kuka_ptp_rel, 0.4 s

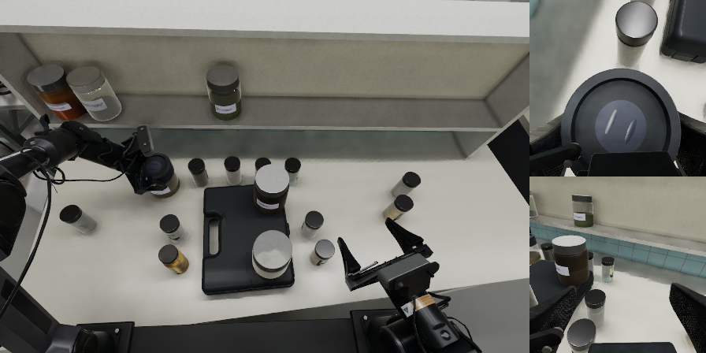R joints 13 1 1 -2 16 -5, 174 -248 193, 94 28 -19, 31 -94 12, 100. L joints 6 116 -73 -40 53 102, 405 229 75, 17 -48 -86, -95 -32 -1, 86. Camera 14 -21 694, 51 -5 -86, -5 -100 3

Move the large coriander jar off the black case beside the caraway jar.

L: PTP_REL {A1 0.19, A2 -0.37, A3 0.99, A4 -0.74, A5 -0.84, A6 0.94}
L: GRIP(99.6)
